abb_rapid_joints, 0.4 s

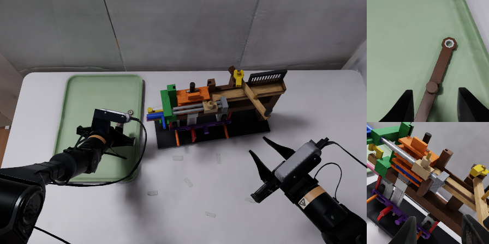R joints 27 52 -21 -9 -11 -20, 271 -157 270, 82 50 -28, 57 -71 42, 35. L joints -12 112 -44 -6 -19 7, 421 214 55, 69 -13 -71, -22 -97 -4, 35. Camera 67 12 864, 41 -1 -91, -1 -100 0
T_ROB_R: MoveAbsJ [26.9,52.5,-21.5,-8.8,-11.4,-19.5], vmax, fine, tool0;
T_ROB_R: g_MoveTo 35.1;
T_ROB_L: MoveAbsJ [-12.2,111.7,-43.8,-5.9,-18.9,7.0], vmax, fine, tool0;
T_ROB_L: g_MoveTo 34.7;

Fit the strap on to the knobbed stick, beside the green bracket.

T_ROB_R: MoveAbsJ [24.4,47.4,-15.9,-2.8,-19.9,-8.7], vmax, fine, tool0;
T_ROB_R: g_MoveTo 36.4;
T_ROB_L: MoveAbsJ [-12.1,111.7,-43.6,-5.3,-20.4,6.4], vmax, fine, tool0;
T_ROB_L: g_MoveTo 34.6;
